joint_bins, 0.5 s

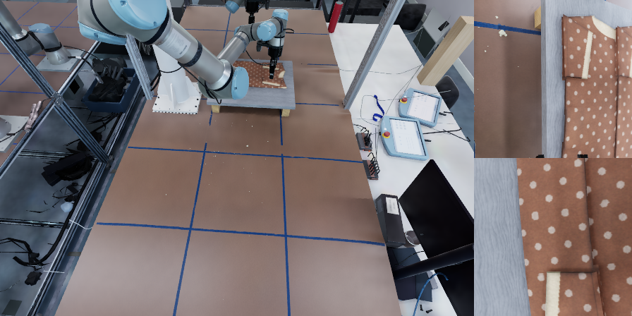R joints 35 -19 63 -105 110 -110, 534 44 150, -2 -17 -98, 16 97 -17, 36. L joints -53 -92 -111 -135 -140 -72, 404 330 226, -1 -50 -86, -2 -86 50, 36. Camera 418 -1121 1002, -4 57 -82, 100 7 0

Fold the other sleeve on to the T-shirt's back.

130 124 132 133 132 129 108 128 128 128 128 128 128 108
